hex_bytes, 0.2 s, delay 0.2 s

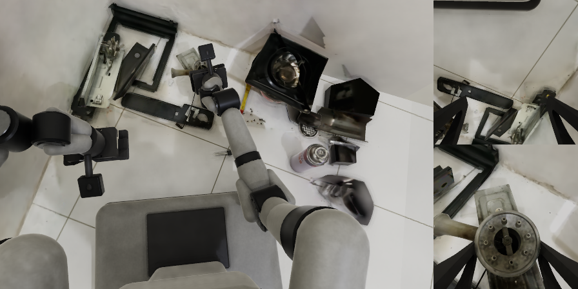R 24 813 454, -23 66 72, 95 1 30, 65. L -212 661 142, 3 100 -1, -99 3 -12, 89. Camera 937, 8 97 25, 100 -8 0

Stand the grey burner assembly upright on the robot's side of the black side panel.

7FA7FE803800800800BB680080080080080080001E
